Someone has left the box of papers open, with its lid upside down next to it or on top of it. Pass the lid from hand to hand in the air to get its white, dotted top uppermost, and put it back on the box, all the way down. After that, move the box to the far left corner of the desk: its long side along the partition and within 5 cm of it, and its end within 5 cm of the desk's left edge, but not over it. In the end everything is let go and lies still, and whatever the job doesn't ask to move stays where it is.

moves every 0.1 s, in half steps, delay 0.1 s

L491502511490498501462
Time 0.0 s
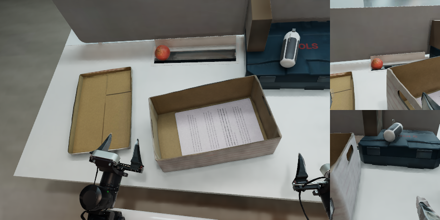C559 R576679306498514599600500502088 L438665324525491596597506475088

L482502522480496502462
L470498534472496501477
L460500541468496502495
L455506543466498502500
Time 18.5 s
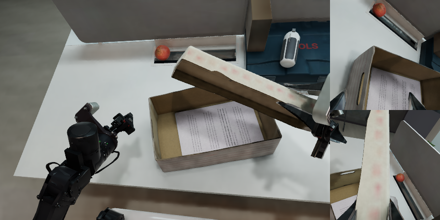C559 R539604312422522558546457578032 L442647330519554582582446516063

R470540516542496481490 L441480509506512521505
R466544516544496481490 L440480507507514523500
R464550518544498481490 L442478503509514523506
R464552520544498481490 L444478500509512523500
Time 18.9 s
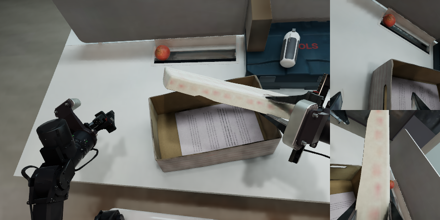C559 R531614313420517558535436568032 L429643332515554583589456512069

R480530516533502488490 L468484500506510517500
R480530516529502489490 L472488497506510515500
R474540515533500488490 L463486496508510517500
R476544517529500489490 L467486496508508515500
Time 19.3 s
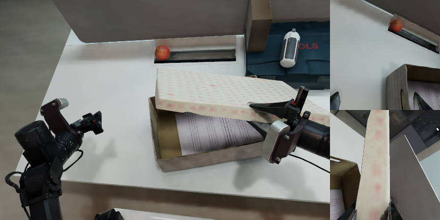C559 R525623315419513558527421556032 L420641331512552584594466508072

R476544517529500489490 L473486495508510515506
R474546517533500488490 L473486493508508517506
R474552517531500488490 L473486491508508517500
R476552517531500488490 L479488490508508515500
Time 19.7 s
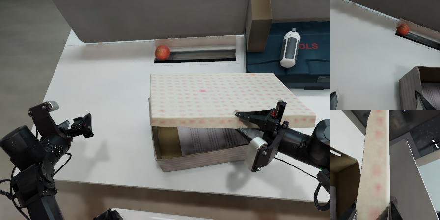C559 R519635317418511556519412544032 L412639330508550586597476505077

R476552515533500490490 L483490492510508513500
R476552515533500490490 L485490492508506513500
R487526512523502493490 L491492495505506509500
R491518511522502496490 L493494495505506508507
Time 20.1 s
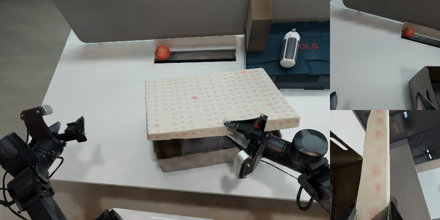C559 R513647318417508555511406531032 L408637328506547588599484502078

R491520509520502496490 L495494494507506505507
R491530509515502494490 L495494494505506506500
R493522509516504496490 L498496496505504506500
R497514508514504498490 L500496498504504504500
